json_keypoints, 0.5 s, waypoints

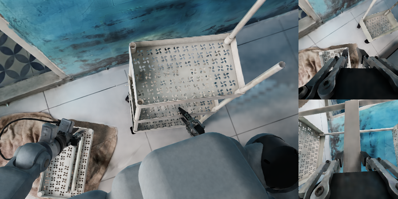R 206 -108 314, 93 34 -17, 19 -5 98, 45. L 269 276 239, 24 -38 -89, -59 -79 18, 26. Camera 110 46 1458, 15 -5 -99, -32 -95 0
{"right": {"points": [94.8, -148.7, 333.5, 199.5, -106.1, 281.9, 212.1, -109.3, 345.4]}, "left": {"points": [240.4, 321.4, 346.7, 254.9, 257.3, 243.6, 282.2, 294.0, 235.2]}}

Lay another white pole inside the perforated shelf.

{"right": {"points": [94.6, -148.5, 333.5, 203.7, -107.0, 303.8, 207.6, -108.0, 323.4]}, "left": {"points": [286.2, 266.0, 497.5, 283.0, 167.9, 422.7, 326.5, 200.0, 401.3]}}
